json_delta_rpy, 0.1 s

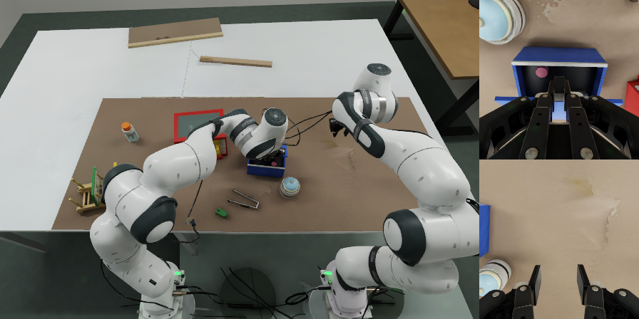R 504 -362 249, 4 0 -100, 5 -100 0, 43. L 440 -66 167, 16 -3 -99, 10 99 -1, 13. Camera -143 49 1130, 51 0 -86, 0 -100 -1

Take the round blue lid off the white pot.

{"right": {"grip": 0.50}, "left": {"position": {"x": 5.5, "y": -1.4, "z": 6.6}, "rotation": {"roll": 0.2, "pitch": 0.8, "yaw": -0.2}, "grip": 0.00}}
